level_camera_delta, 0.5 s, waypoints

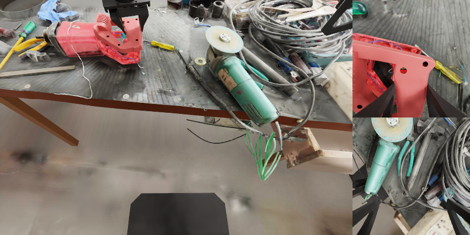R 291 147 298, -27 94 22, 64 0 77, 99. L -118 255 433, -5 98 20, 96 -1 28, 43. Base. Camera 329, 1 87 50, 100 -1 0

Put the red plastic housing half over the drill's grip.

R500500500500500500500 L495508501499500500457
